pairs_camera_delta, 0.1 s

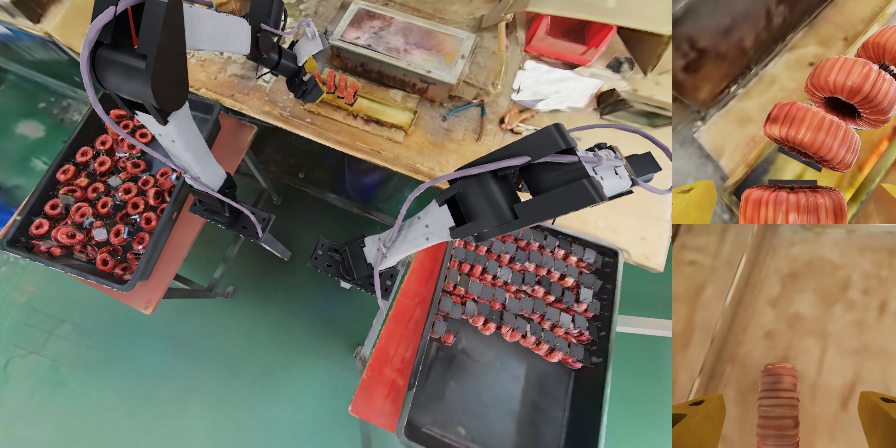R 447 -119 644, 7 -34 94, 100 7 -4, 67. L -49 -379 708, 68 -1 73, 30 92 -26, 78. Camera 654, -1 -26 -96

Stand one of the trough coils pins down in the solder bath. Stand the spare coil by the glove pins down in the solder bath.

R: position x=-6 y=+6 z=+6 rotation rx=-1.1 ry=-1.5 rz=+1.1 grip=-1 | L: position x=-1 y=+1 z=+2 rotation rx=-0.2 ry=-0.4 rz=-0.4 grip=-1
